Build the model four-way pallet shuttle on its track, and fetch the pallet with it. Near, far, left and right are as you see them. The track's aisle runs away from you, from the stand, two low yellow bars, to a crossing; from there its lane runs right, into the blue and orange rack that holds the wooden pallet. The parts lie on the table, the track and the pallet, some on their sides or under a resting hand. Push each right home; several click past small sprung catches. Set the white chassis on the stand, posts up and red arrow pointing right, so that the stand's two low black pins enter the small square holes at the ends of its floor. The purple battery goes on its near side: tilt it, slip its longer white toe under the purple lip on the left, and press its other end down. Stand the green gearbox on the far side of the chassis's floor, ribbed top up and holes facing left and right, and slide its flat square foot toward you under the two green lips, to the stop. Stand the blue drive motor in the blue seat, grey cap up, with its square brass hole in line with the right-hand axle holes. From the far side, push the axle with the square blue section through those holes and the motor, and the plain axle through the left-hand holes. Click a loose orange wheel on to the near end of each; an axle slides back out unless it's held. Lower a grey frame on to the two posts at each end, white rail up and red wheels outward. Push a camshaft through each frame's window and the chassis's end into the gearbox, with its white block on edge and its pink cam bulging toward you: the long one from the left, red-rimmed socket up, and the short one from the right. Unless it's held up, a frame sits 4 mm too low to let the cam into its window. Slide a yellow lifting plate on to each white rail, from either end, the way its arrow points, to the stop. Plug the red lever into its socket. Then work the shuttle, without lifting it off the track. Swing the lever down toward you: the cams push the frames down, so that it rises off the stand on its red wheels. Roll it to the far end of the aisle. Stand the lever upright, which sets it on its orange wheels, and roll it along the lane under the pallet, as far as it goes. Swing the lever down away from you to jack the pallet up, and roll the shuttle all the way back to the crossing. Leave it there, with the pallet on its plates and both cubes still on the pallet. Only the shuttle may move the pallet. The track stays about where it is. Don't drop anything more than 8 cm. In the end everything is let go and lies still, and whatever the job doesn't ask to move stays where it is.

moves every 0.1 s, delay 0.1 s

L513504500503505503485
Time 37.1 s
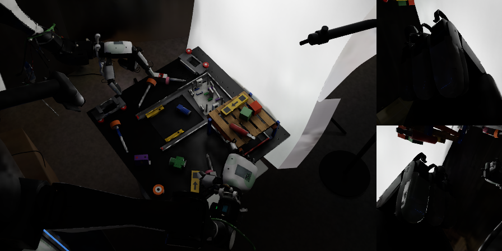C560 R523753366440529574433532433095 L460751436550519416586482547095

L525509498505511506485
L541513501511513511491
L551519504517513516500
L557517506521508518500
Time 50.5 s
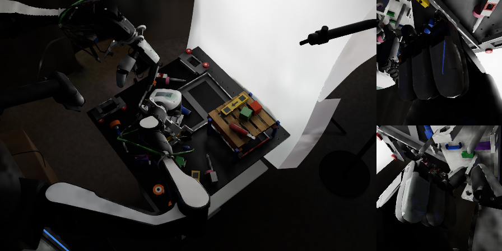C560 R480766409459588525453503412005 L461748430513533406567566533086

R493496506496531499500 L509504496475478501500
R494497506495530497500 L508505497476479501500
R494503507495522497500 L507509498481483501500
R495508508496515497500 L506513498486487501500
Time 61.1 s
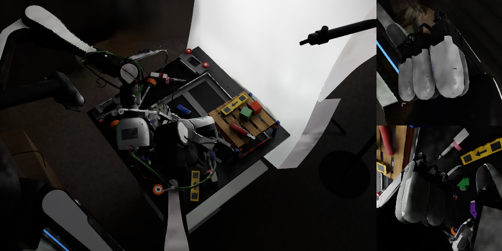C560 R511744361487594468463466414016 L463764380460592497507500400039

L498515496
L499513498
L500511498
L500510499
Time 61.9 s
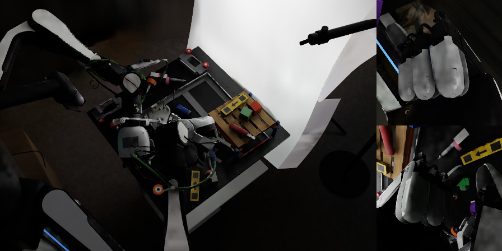C560 R511744361487594468463466414016 L463772379459591498507501400039

L499508500
L499505500500500500464
L500502499500500500464
L500500499500500500477
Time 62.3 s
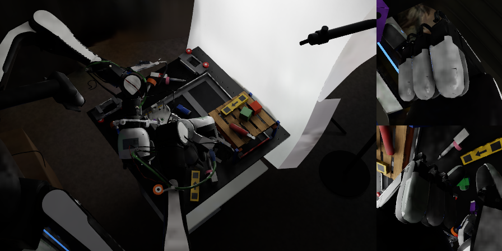C560 R511744361487594468463466414016 L463774379458591498507501400017

L500500499500500500488
L500500499499500500488
L500500500499500500488
hold
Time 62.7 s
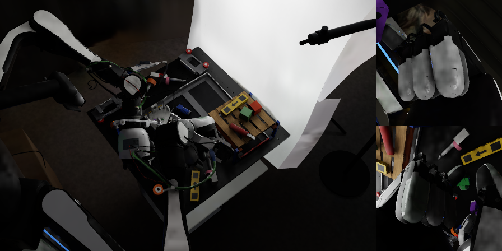C560 R511744361487594468463466414016 L463774379459591497507500400017

hold
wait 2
R500501499 L500489499
L499478499
L503471502499494499490
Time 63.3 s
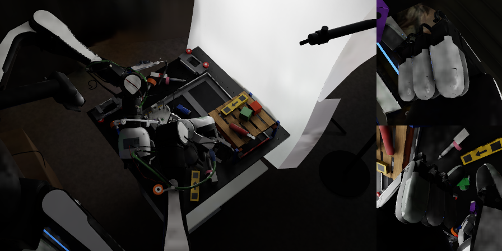C560 R511744361487594468463466413016 L463771379458591497508500400017

L504471505499488499490
L505481511498478499490
L505489514497471499490
L505494518497466501490
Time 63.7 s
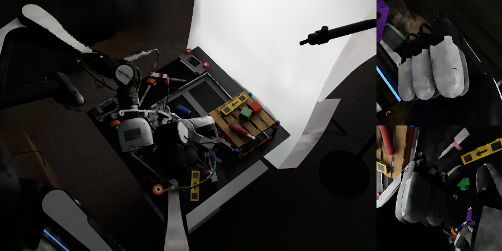C560 R511744361487594468463466413016 L465763380460591486528497404017

L506494520497465502490
R496501509501505504540 L507493520496465502490
R493502518501510508540 L507493519496465501490
R489503530501516512540 L507493519496465502490
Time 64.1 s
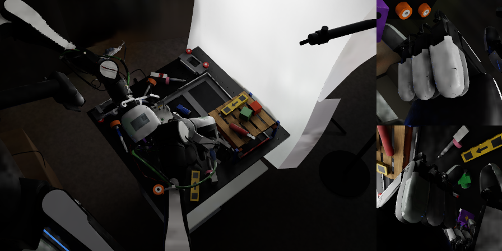C560 R510744363479593471458465416037 L468760388471588461573493431017

R485503538501520515540 L506493519496466503490
R484503543500520516540 L508491520496466502490
R484503544501520516533 L509490520496466501490
R483503544501521516522 L509491518495466501490
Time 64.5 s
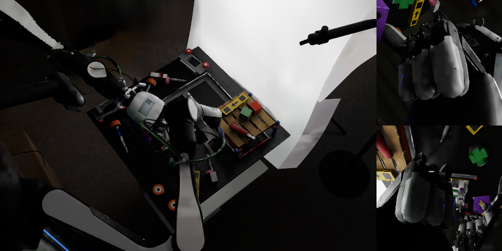C560 R505746377451586486443456431076 L471757395490584446596493473017

R483503542501521517514 L509492516495467502490
R486502536501517514509 L509492517496467501490
R488502529500513511507 L510491517495466501490
R493501516500507506505 L510492518495467501490
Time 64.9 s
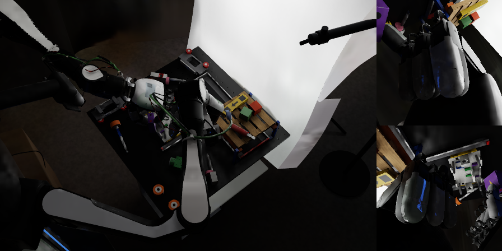C560 R500746391433574504436445446086 L475755403516579441598496521017

R496501507499501502505 L511493519496467502490
R498500502 L508500515498474502490
L505506508498481502490
L503510504499490501490
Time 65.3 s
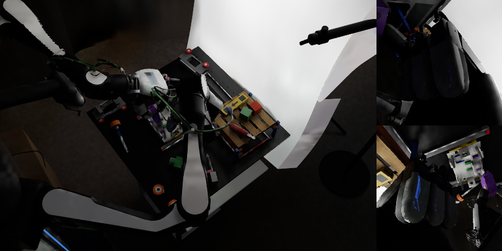C560 R499746392432573505436444447087 L478754409535577447584500555017

L502512501500496500490
L501508500
L500503500
hold
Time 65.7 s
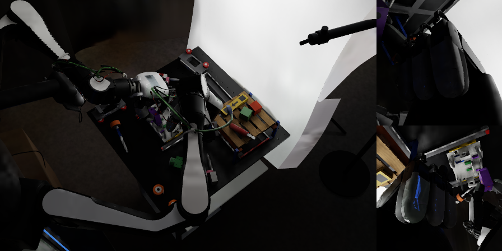C560 R499746392432573504436444447087 L477758409536577448581501558017

hold
hold
L502505500
L502512500500499499490
L502517499
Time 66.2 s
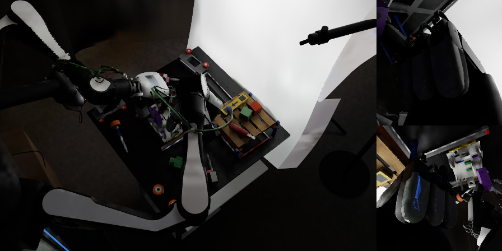C560 R499746392432573504436444447087 L478758409538577448581500559017

L502518499500501501490
L502517499
L501515500
L500510500
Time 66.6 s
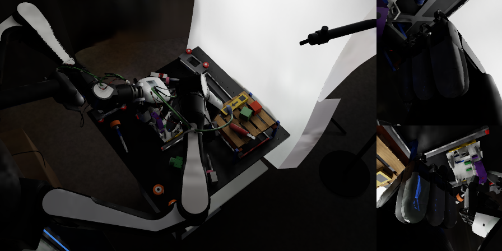C560 R499746392432573504437444447087 L479766409537577448581501559017

L500506501501500500490
L500505501502500501490
L498503503503500502490
L497501504503500502490
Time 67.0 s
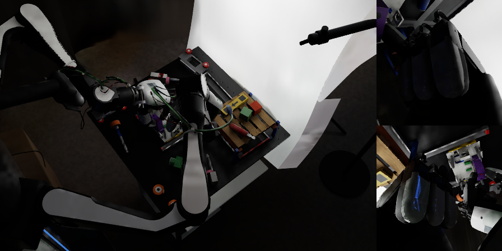C560 R499746392432573504437444447087 L478768410536578449581500558017

L496500504502499502490
L499501501505499504490
L503502498508499506490
L503502498506499504490
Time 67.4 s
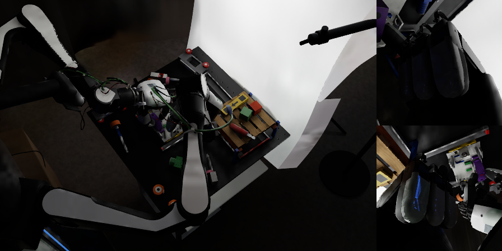C560 R499746392432573504437444447087 L478768410531584455582500558017

L503501497
hold
hold
hold
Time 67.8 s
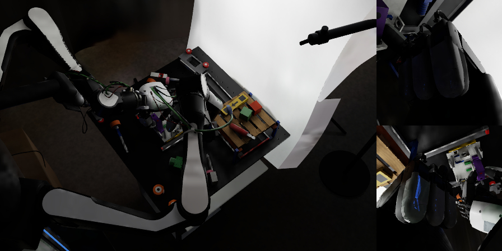C560 R499746392432573504437444447087 L478768410531585457581500559017

L500500501501500500516
L500500501501500500516
L500501501500500500511
L500500500500500500506
L500500500500500500505
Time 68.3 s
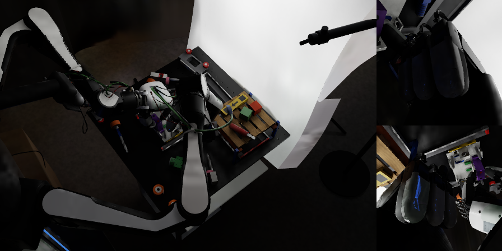C560 R499746392432573504437444447087 L478768410531585458581500559021

L500500499500500500505
L499492499500501500508
L498484498500501500508
L507484500499500500507
L514489502499500500505
